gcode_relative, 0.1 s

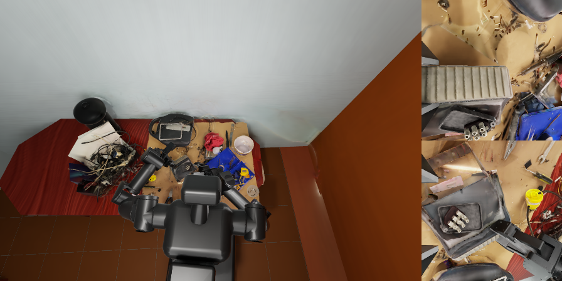R 352 87 156, 29 67 -69, 85 15 50, 74. L 396 246 118, 8 -44 -89, -71 -66 26, 43. Camera -94 -47 1461, 46 3 -89, 8 -100 1

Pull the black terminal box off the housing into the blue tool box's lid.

T1 G91 G1 X1.5 Y3.1 Z-0.4 A-0.3 B-0.6 C0.1 S72.1
T2 G91 G1 X0.0 Y0.0 Z0.0 A0.0 B0.0 C0.0 S0.0
